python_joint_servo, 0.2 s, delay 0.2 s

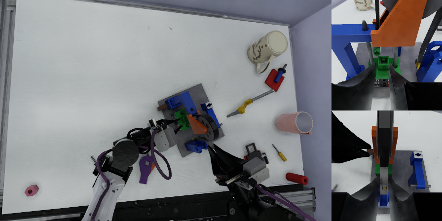R joints 60 62 35 11 35 9, 252 -58 194, 89 39 -23, 40 -91 1, 12. L joints -26 100 32 70 41 -2, 326 25 139, 39 -92 3, -92 -39 -1, 18. Camera 297 199 700, 12 -23 -97, -2 -97 23
right.servo_j([1.046, 1.090, 0.618, 0.191, 0.616, 0.150])
right.gripper.move(0.012)
left.servo_j([-0.448, 1.744, 0.565, 1.217, 0.723, -0.028])
left.gripper.move(0.018)

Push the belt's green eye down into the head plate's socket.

right.servo_j([1.050, 1.098, 0.614, 0.219, 0.627, 0.147])
right.gripper.move(0.000)
left.servo_j([-0.444, 1.747, 0.567, 1.217, 0.729, -0.028])
left.gripper.move(0.019)
